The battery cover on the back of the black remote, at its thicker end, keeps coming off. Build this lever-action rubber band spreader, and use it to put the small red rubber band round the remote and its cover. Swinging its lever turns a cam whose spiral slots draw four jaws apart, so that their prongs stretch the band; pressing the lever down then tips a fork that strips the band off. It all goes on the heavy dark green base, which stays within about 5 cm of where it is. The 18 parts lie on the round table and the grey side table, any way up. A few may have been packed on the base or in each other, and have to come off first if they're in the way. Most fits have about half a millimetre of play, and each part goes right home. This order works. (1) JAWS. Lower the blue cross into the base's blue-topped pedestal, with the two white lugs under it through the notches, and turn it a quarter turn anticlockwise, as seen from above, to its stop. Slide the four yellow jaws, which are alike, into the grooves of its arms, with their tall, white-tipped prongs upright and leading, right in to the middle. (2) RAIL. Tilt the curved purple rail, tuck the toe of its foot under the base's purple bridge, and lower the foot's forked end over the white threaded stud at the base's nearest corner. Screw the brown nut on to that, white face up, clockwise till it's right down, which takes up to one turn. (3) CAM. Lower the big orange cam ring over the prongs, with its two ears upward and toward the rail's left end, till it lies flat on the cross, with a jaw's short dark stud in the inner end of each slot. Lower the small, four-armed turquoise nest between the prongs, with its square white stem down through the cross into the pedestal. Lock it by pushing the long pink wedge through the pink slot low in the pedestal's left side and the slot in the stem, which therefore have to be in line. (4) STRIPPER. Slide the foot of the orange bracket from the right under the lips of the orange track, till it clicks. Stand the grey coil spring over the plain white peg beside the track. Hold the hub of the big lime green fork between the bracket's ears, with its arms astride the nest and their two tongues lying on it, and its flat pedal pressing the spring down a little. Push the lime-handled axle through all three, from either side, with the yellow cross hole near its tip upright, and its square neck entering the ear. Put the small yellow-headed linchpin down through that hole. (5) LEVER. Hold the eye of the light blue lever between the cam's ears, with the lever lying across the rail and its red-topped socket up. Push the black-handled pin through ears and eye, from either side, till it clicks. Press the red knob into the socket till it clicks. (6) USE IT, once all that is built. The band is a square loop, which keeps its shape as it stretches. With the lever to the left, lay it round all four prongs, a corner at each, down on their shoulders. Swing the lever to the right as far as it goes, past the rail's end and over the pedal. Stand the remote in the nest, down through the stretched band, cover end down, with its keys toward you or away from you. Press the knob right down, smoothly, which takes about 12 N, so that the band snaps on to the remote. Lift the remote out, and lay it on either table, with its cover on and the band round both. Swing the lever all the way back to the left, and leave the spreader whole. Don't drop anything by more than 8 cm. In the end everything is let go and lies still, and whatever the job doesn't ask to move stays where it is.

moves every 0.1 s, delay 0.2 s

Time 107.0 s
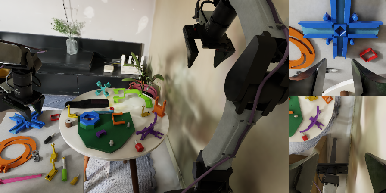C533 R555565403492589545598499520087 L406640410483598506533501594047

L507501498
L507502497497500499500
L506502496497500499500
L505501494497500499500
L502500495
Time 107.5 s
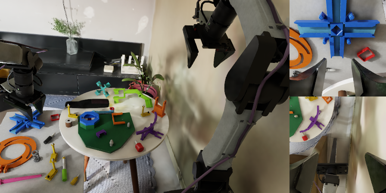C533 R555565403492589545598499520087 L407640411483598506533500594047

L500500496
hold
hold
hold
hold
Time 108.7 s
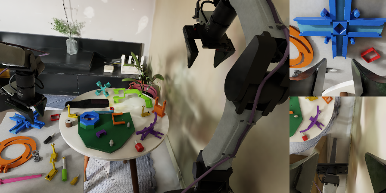C533 R555565403492589545598499520087 L408642410484599503533503594047

L495515501
L494514501
L494515501
L494517501
L493516500
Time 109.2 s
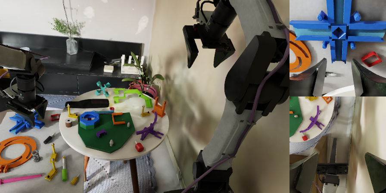C533 R555565403492589545598499520087 L408645410484599503533503594047

L493512500
L494509500
L493507501
L493507500
L494507500
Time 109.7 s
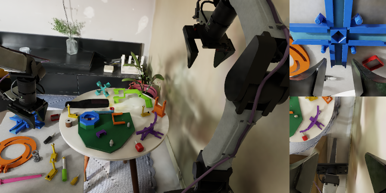C533 R555565403492589545598499520087 L408648410484599503533503594047

L494506500
L497504501
L499502501
hold
hold
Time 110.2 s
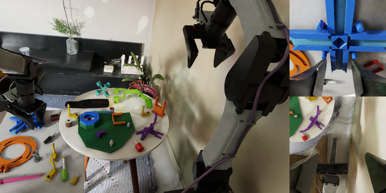C533 R555565403492589545598499520087 L406650410484599504533502594047

hold
L500500499500499500460
L500500499500499500460
L500500499500499500468
L500499500500499500471
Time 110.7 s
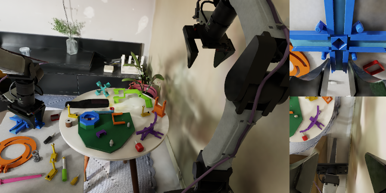C533 R555565403492589545598499520087 L406650410484599504533501594031

L500499500500499500471
L500499500500499500471
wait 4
L502483499500501500490
L504467498500502500490
L512450496500510500490
L519433496500518500490
L524420501504524500490
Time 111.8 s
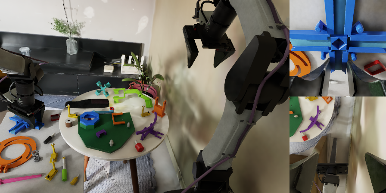C533 R555565403492589545598499520087 L406650409484599502533504594030

L522431503505521500490
L524434497504523499490
L523437492501525500490
L526432491501529500490
L530430492503531500490
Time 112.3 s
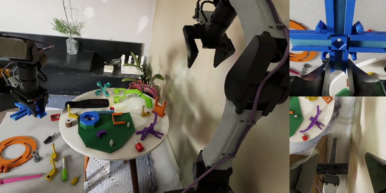C533 R555565403492589545598499520087 L412633409485599505551503586030

L531433490504532499490
L529446487503532499490
L528457487502532499490
L528467489503532500490
L529471491504532499490
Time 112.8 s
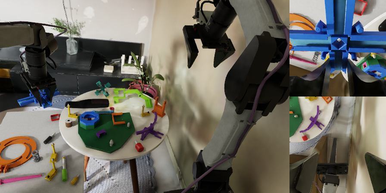C533 R555565403492589545598499520087 L421619407488599509574503567030

L529472493505532499490
L529472494506532498490
L529472494506532498490
L530473495507532498490
L530476496507532497490
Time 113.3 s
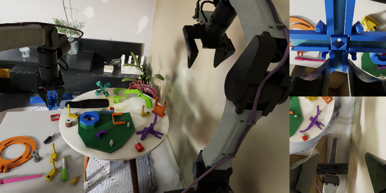C533 R555565403492589545598499520087 L430618403491599509593505537030

L530478496507532497490
L530482497508532497490
L531486498508532496490
L532490498508532496490
L532492500508532496490
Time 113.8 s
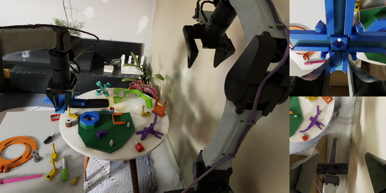C533 R555565403492589545598499520087 L440618399496600509600504500030

L531493501508531496490
L529493502508528496490
L525492502507524496490
L521494503507519496490
L517494504506516496490
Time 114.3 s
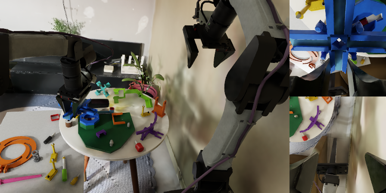C533 R555565403492589545598499520087 L449622396501600509595502468030

L515495504506513496490
L515494504506512496490
L515496504506511496490
L516495503506511496490
L516494504506510496490
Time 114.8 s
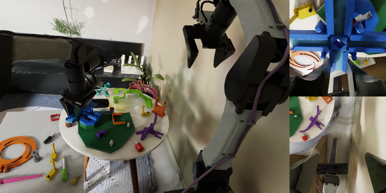C533 R555565403492589545598499520087 L452625395504599509590501456030

L515491505506508496490
L513489505505507496490
L511489505505505497490
L511488504505505497490
L510488504505505497490
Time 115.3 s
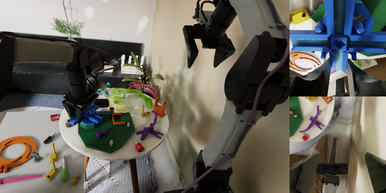C533 R555565403492589545598499520087 L453626395505599510587501451030

L510489504505505497490
L509489504505504497490
L507489504504502497490
L504489503503501498490
L502490503
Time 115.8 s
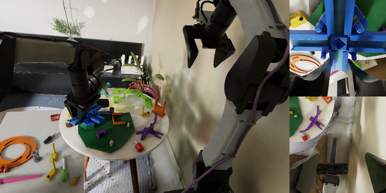C533 R555565403492589545598499520087 L455626395506599511585500448030

L501492502
L501495502
L501496502
L500498502
L501498502
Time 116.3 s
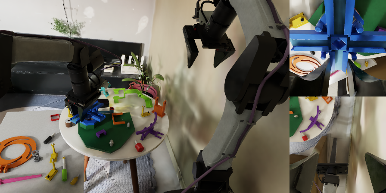C533 R555565403492589545598499520087 L456624396508599513585500447030

hold
hold
hold
L499502499
L499502499
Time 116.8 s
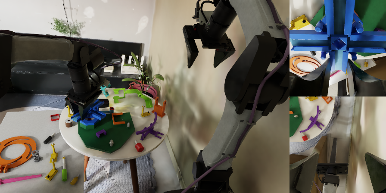C533 R555565403492589545598499520087 L456623397508599514585500447030

L499502499
L499502499
L499502499
L500505499
L500508499500499501490
L500508498
L500511497
L500514496
L500515496
L499512497
L499509498
L499508498
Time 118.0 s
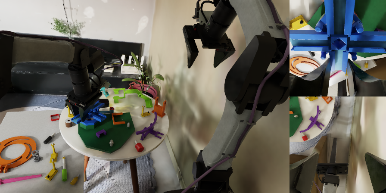C533 R555565403492589545598499520087 L457625396508599514585500447030

L498508498
L498508497
L499506498
L499504499
hold
